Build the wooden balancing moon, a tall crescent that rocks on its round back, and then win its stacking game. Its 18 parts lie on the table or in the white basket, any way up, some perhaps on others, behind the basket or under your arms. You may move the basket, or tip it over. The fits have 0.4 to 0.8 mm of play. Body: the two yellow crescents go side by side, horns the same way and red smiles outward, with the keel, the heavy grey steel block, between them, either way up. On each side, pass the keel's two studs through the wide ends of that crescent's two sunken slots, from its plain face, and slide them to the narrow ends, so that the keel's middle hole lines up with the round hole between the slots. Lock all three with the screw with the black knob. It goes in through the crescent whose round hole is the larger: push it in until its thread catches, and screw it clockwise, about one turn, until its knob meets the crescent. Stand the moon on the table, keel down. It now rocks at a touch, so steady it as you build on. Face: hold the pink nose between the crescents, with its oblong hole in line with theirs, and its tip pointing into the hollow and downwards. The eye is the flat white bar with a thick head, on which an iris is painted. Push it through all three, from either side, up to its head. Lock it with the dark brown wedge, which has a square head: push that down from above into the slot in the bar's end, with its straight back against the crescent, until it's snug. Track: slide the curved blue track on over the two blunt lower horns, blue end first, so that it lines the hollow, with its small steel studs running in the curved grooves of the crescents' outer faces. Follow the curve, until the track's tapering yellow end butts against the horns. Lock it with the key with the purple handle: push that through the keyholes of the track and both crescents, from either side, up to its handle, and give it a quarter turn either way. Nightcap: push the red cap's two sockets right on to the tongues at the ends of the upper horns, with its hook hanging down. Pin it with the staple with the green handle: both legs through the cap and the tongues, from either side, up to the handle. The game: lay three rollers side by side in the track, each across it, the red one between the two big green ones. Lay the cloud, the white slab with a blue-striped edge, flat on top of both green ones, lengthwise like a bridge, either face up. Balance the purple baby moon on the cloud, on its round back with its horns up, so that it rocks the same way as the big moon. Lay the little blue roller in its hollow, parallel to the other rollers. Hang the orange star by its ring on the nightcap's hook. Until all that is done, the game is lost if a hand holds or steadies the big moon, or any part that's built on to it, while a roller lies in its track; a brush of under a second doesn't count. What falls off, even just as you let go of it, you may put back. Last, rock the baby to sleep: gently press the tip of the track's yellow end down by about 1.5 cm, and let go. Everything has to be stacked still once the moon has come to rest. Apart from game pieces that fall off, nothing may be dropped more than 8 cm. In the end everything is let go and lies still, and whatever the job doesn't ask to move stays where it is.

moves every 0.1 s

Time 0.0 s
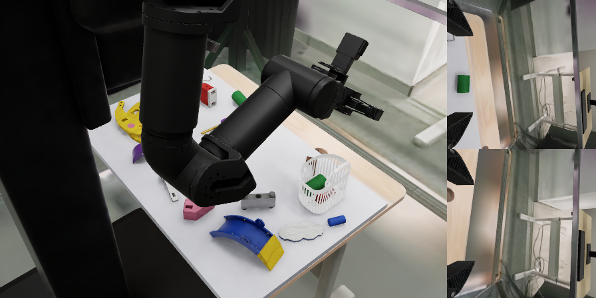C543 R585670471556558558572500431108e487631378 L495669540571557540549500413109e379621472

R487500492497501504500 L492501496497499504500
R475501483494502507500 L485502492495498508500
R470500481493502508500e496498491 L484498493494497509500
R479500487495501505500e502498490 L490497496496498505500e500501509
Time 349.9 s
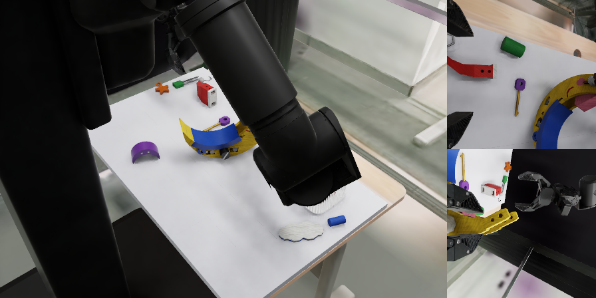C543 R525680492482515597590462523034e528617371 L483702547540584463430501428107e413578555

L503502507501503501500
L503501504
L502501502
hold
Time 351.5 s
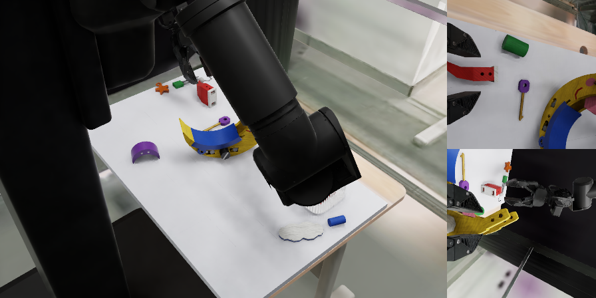C543 R525680492482515597590462523034e528617371 L485709547537585462429500430052e419583554

L504513497500499501487
L503512497
L502509498
L501507498
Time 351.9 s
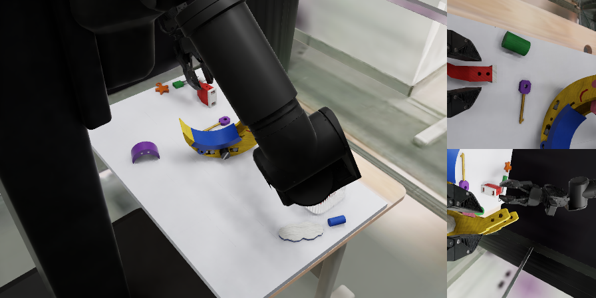C543 R525680492482515597590462523034e528617371 L486713546537585462429500430044e422586552

L502507499
L502507498
L502507498
L502507499
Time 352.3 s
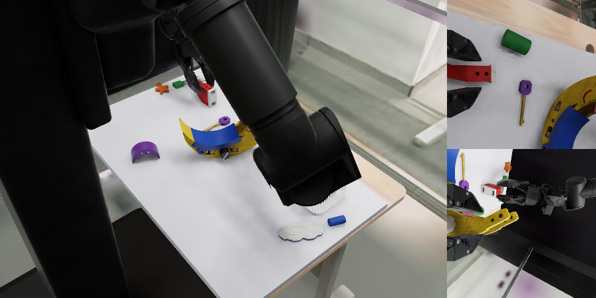C543 R525680492482515597590462523034e528617371 L487715545537585462429500430044e424588551

L501504500
hold
hold
hold
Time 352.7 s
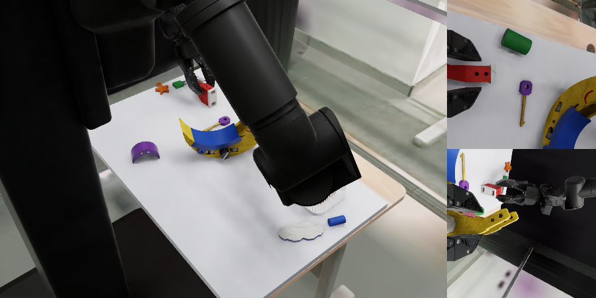C543 R525680492482515597590462523034e528617371 L487716545537585462429500430044e424589551

L500500500500500500460
L500500500500500500460
L500500500500500500467
L500500500500500500476
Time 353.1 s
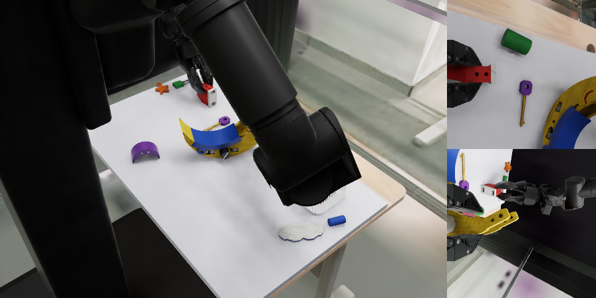C543 R525680492482515597590462523034e528617371 L487716545537585462429500430025e424588551

L500500500500500500476
L500500500500500500476
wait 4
L501486499
L501472499499499501490
L504466496495495503490
L506468489491491506490
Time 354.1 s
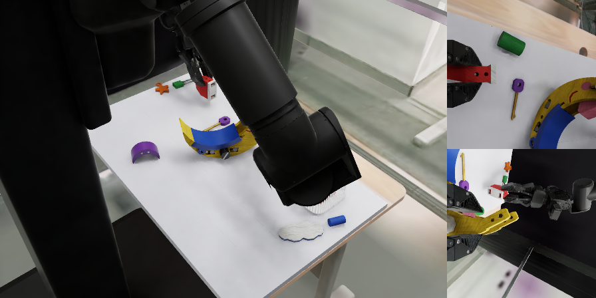C543 R525680492482515597590462523034e528617371 L487707543535585460433492426025e420582554

L507471485489490507490
L508471485489490508490
L508471485489489508490
L508470484489489508490e491490502
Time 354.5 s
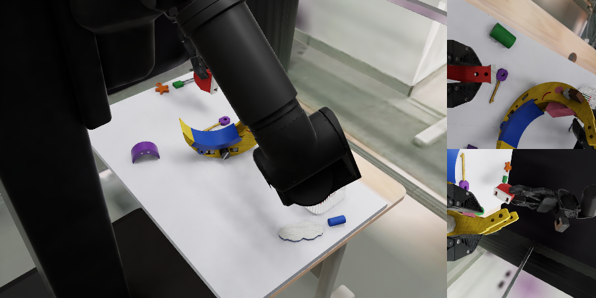C543 R525680492482515597590462523034e528617371 L489696536531581451448472419025e419575556

L507471485488489508490e492492502
L509471484488489508490
L507472484489489508490
L508471485489489508490
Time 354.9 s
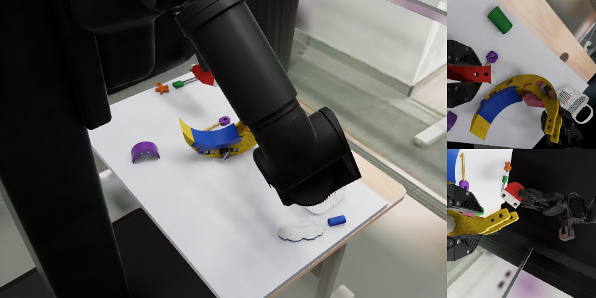C543 R525680492482515597590462523034e528617371 L491685529530576442467451419025e417572557

L506472486488489509490
L507472485488490508490
L507475485489490508490
L507477485489489508490e498500500
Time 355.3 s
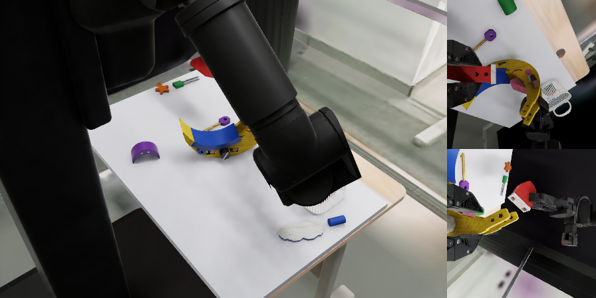C543 R525680492482515597590462523034e528617371 L493676523530570435485436425025e418569557

L507480484489489508490e499503500
L506483483488489509490
L504487484488489509490
L505488485488489509490
